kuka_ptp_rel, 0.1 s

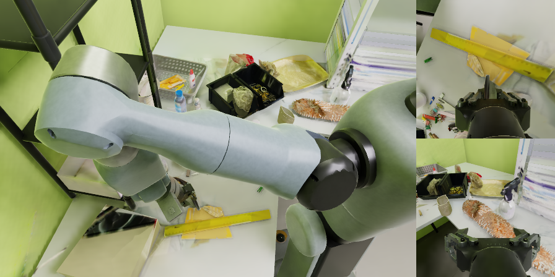R joints -117 71 69 135 26 -29 -31, 300 -321 128, 78 24 -57, 27 -96 -4, 103. L joints 79 31 19 -117 54 -10 -15, 205 385 29, 16 -36 -92, -20 90 -38, 24. Camera -179 441 875, 58 -17 -80, -28 -96 0

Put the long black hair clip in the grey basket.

L: PTP_REL {A1 -0.46, A2 -0.30, A3 1.46, A4 1.51, A5 0.87, A6 0.30, A7 -4.03}
L: GRIP(0.0)
